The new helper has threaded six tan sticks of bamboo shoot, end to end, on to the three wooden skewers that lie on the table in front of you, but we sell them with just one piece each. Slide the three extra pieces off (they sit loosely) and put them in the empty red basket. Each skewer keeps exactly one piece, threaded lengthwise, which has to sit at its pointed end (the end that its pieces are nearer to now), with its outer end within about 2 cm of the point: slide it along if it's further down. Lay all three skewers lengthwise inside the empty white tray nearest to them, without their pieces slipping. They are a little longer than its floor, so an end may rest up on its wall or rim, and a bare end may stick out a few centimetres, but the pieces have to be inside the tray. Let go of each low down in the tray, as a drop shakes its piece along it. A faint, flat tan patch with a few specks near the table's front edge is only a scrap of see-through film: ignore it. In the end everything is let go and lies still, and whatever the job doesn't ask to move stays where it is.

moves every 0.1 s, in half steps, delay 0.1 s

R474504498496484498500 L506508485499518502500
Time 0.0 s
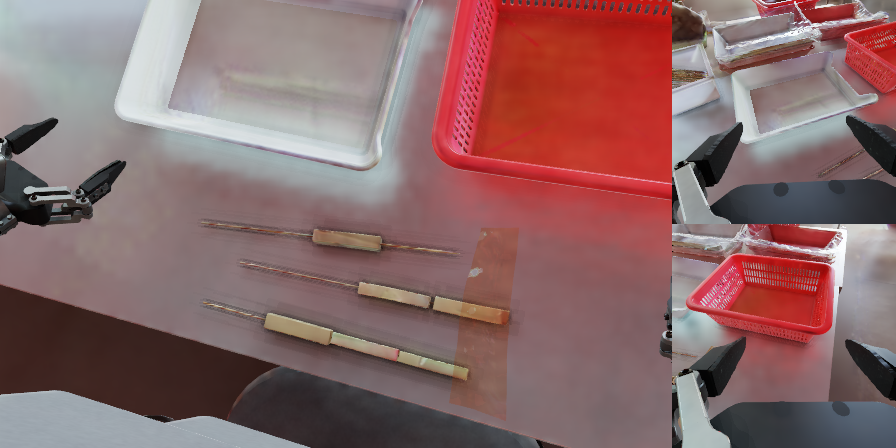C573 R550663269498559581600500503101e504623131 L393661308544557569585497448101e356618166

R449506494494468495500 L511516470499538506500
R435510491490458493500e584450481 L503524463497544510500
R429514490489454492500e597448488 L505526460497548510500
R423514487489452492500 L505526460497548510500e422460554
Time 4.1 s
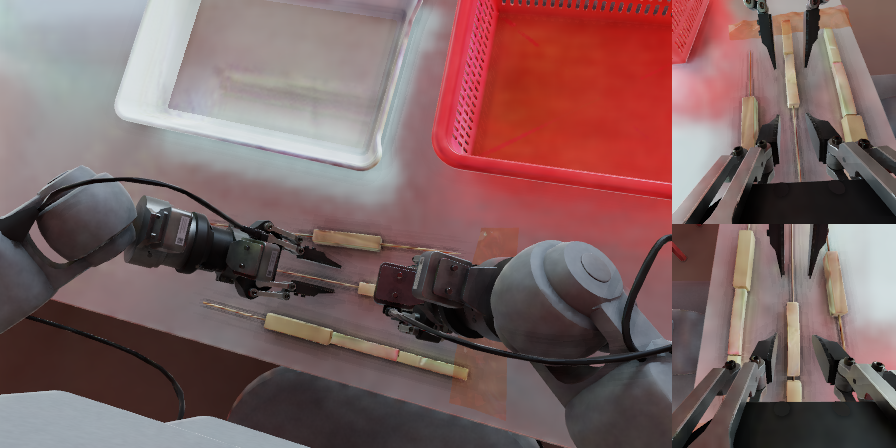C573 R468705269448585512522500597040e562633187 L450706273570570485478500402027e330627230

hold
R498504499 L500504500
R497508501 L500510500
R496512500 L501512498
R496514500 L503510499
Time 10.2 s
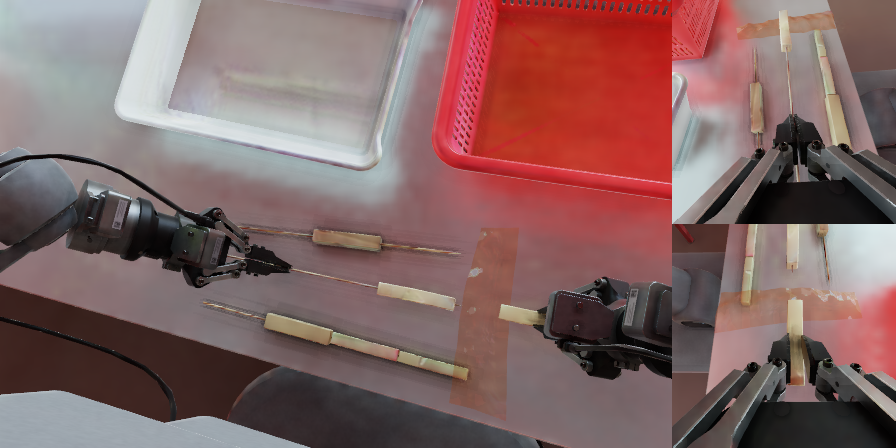C573 R509695260449585511522500598016e574606169 L437698275569570484477500403002e322615230

R514436564 L454466580
R518420577 L444460597
R531424600 L450470621504500502499
R535436609 L462482629
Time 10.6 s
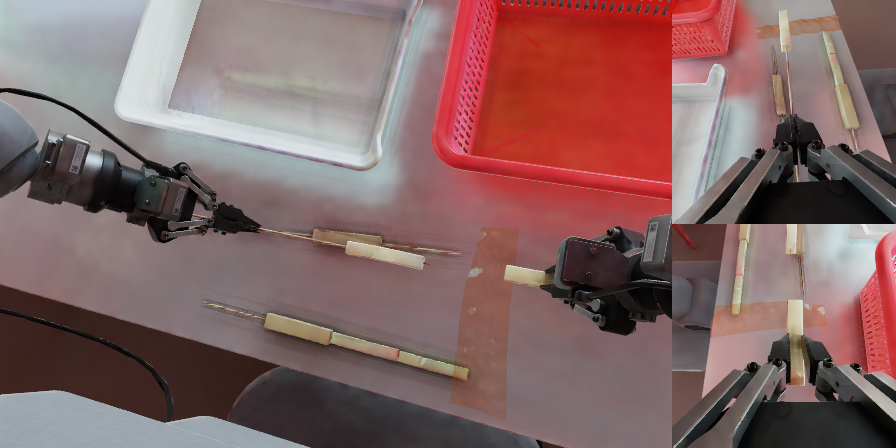C573 R511682272449585510521501598016e576609178 L428690290569570482476499403002e321613237

R548460615e510520598 L476490636504500502499
R555478619e510514602 L479496638
R560492618 L482494637504500502499
R562496618 L480496636e545510598
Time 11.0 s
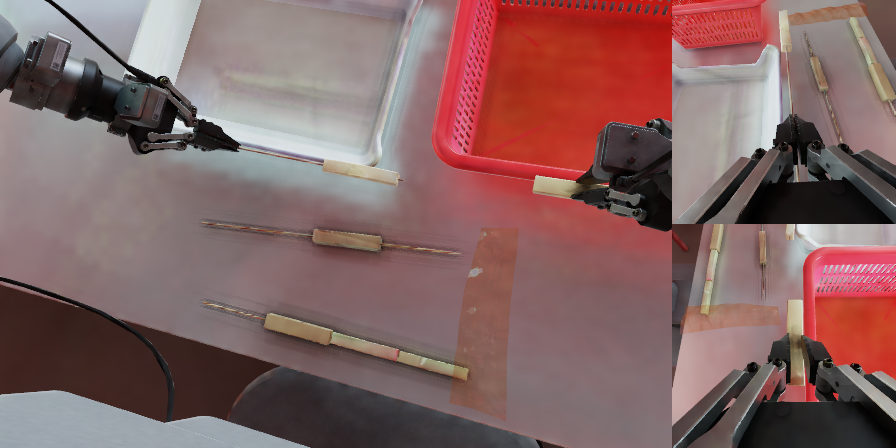C573 R520675294449585510521501598016e577615198 L422689315567572482475499403002e329621251

R562498618502500501490 L482494637502500501499e546496606
R563498617e496482611 L477498635502502505499
R563504617e499462610 L481498635
R567510614 L481494635
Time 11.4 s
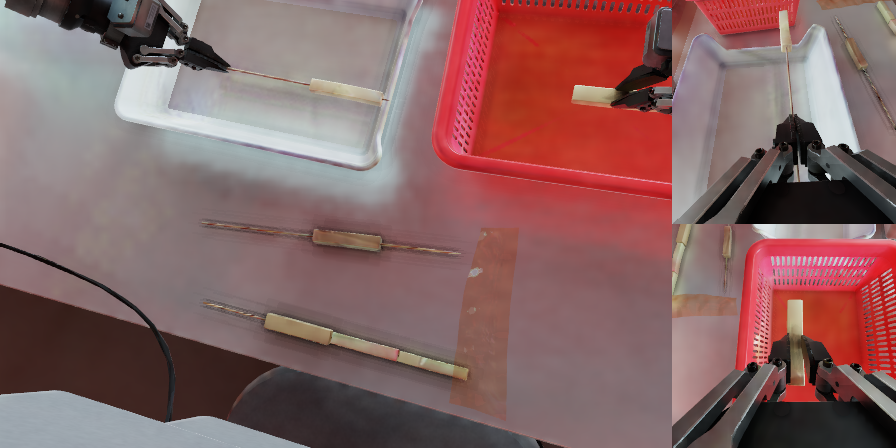C573 R531675317448585511519500598016e574617219 L418688341566573482473500404002e340622270

R552540591 L481506617501498503499e561460600
R543566568 L481518601501498507499
R527590535e479496548 L484542560503500515499
R516596517e485496533 L492556528504500518499
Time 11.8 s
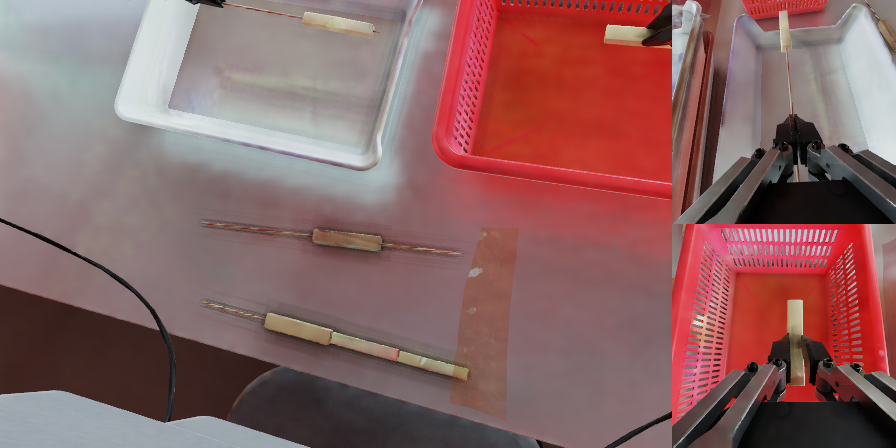C573 R539684334448585511520499598016e569615237 L415690362563576483473500404002e352617288

R515602501 L499558506503500515499e507488513
R507598504 L502554501504500514499e502486510
R508582502 L492534498501502512499
R508564497 L496510498
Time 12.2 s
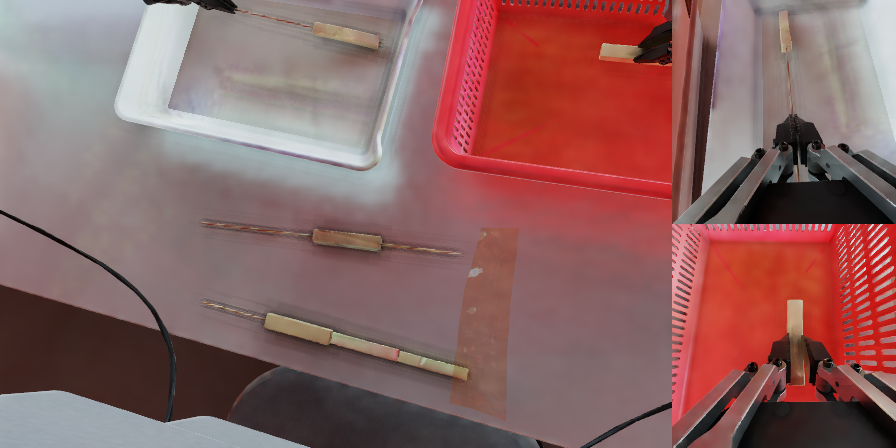C573 R540703336448585511520499598016e564617243 L415701364555582485473500404002e355616291

R508534497
R505512498
R504502500
hold
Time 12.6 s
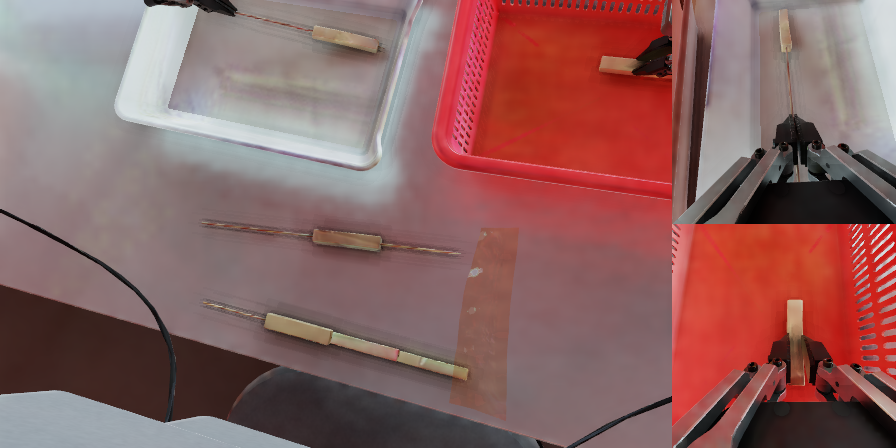C573 R541709336448585511521500598016e562619245 L414702364554583484473500404002e356615291

hold
R502500501501500498515 L500500500500500500519
R502500501501500498515 L500500500500500500519
R500500500500500500512 L500500500500500500515
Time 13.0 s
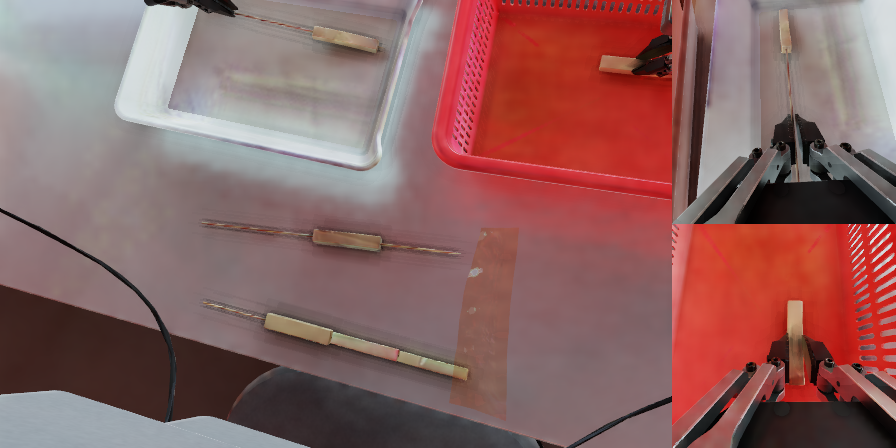C573 R541709336449585511521500598017e562619245 L414701364554583484473500404005e356615292

hold
R499472497e520478492 L500472500e477474501
R495442497e534468482 L500444500e466460500
R496400498 L497430476503500499506
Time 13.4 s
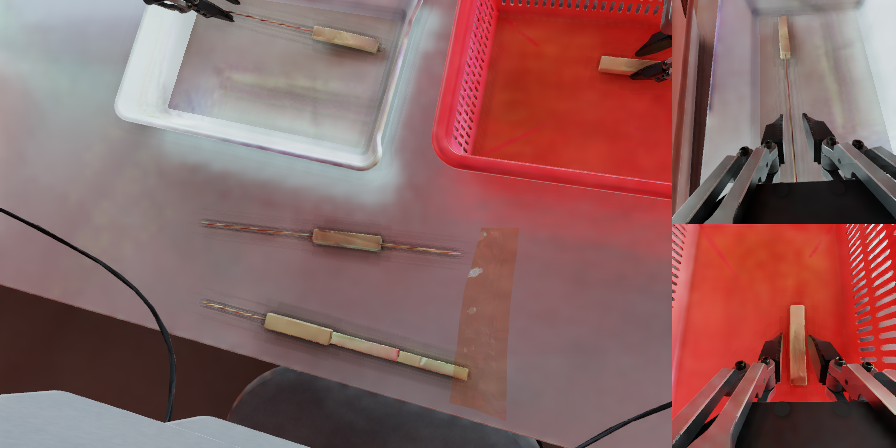C573 R541706335448585511521500598029e564616243 L415698364555582484473499404020e353613291

R488374498 L504430441501500494506
R468368488 L505466401498502490500
R450376476 L509496376497502489500
R417422447 L506514361496502491500
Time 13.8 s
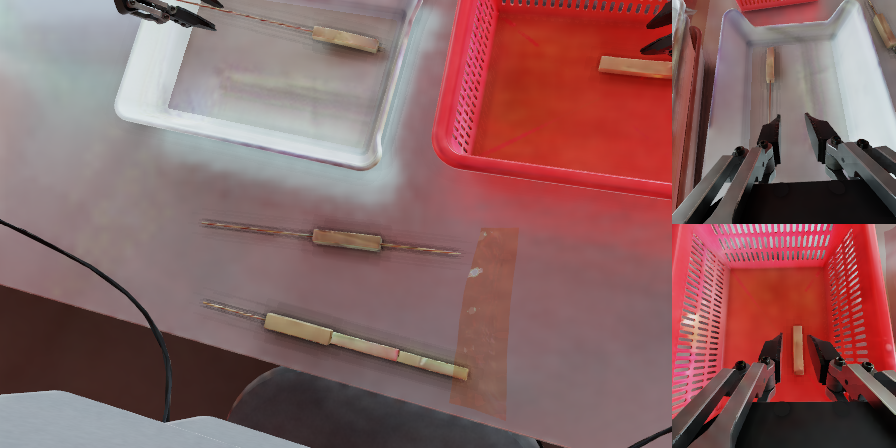C573 R540685334449585511522501597029e572609237 L415687355558580485474501403025e341608284

R392462430e535476433 L506512361497502489500
R379492412500496500500e528482433 L505514362496502491500
R382500406 L505518362497502494500
R381502408499498502505 L506520363
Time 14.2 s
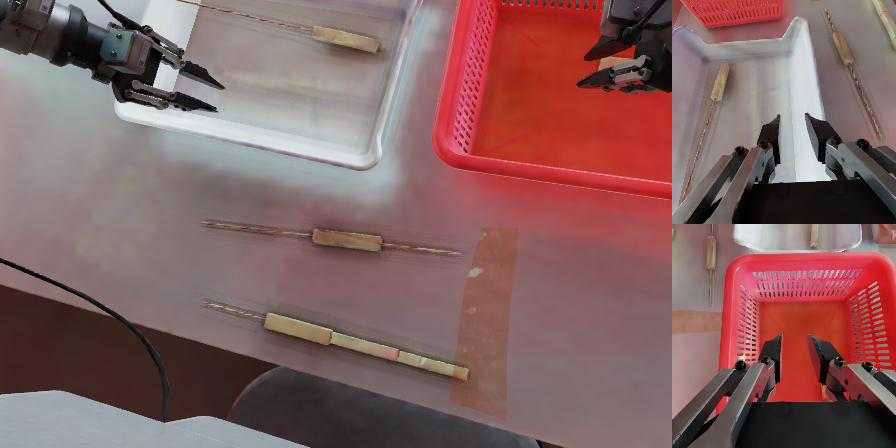C573 R519675320450585512523499597029e579605223 L415690326564575484475501403025e325601265

R382500411499498502505 L506524361496502498500
R382498411500498500505 L506524359496502495500
R382496411 L506524359496502495500
R383498409 L504524360
